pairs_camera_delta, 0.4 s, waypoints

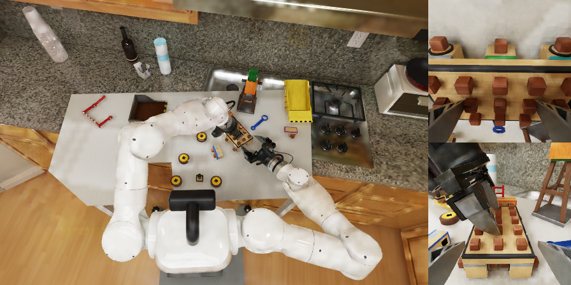R 164 2 1138, -57 -56 61, 81 -50 30, 86. L 104 -61 1183, 36 20 91, -58 -71 39, 77. Camera 1085, 2 -48 -88

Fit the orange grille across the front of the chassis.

R: grip=+1 | L: position x=-1 y=+2 z=+5 rotation rx=+0.1 ry=-0.2 rz=+0.0 grip=+9
